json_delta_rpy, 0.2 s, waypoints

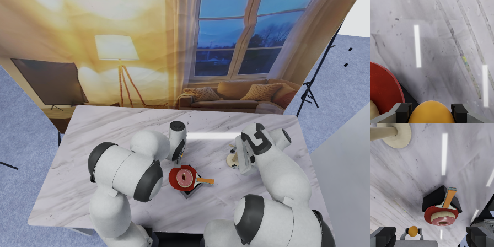R 361 -250 255, -3 61 -79, -100 -4 0, 71. L 426 30 133, -1 -1 -100, 100 3 -1, 38. Camera -106 -9 1217, 57 1 -82, 5 -100 2

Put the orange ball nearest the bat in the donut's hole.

{"right": {"position": {"x": 0.5, "y": -0.1, "z": -0.6}, "rotation": {"roll": 0.2, "pitch": 0.2, "yaw": 0.0}, "grip": 0.93}, "left": {"position": {"x": -39.4, "y": -12.0, "z": 20.0}, "rotation": {"roll": 0.9, "pitch": -0.9, "yaw": 0.6}, "grip": 0.46}}
